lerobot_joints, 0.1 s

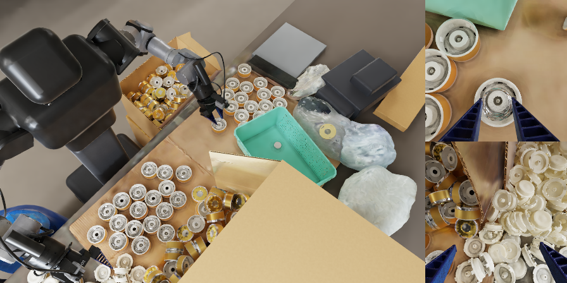R joints 2 -49 -13 -126 -50 61 -85, 434 -330 213, 77 19 -61, 25 -97 1, 103. L joints 30 38 20 -120 48 54 95, 269 435 64, 58 0 -82, 0 -100 0, 38. Camera 732 -133 1288, -30 34 -89, 75 66 0
{"right_j1.pos": 1.7, "right_j2.pos": -48.5, "right_j3.pos": -13.0, "right_j4.pos": -126.2, "right_j5.pos": -50.4, "right_j6.pos": 61.3, "right_j7.pos": -85.3, "right_grip.pos": 100, "left_j1.pos": 30.2, "left_j2.pos": 37.9, "left_j3.pos": 19.7, "left_j4.pos": -120.3, "left_j5.pos": 47.8, "left_j6.pos": 54.2, "left_j7.pos": 94.8, "left_grip.pos": 37}

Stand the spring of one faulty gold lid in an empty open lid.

{"right_j1.pos": 1.7, "right_j2.pos": -48.5, "right_j3.pos": -13.0, "right_j4.pos": -126.2, "right_j5.pos": -50.4, "right_j6.pos": 61.3, "right_j7.pos": -85.3, "right_grip.pos": 100, "left_j1.pos": 29.5, "left_j2.pos": 37.3, "left_j3.pos": 18.5, "left_j4.pos": -118.6, "left_j5.pos": 47.2, "left_j6.pos": 53.0, "left_j7.pos": 95.7, "left_grip.pos": 0}
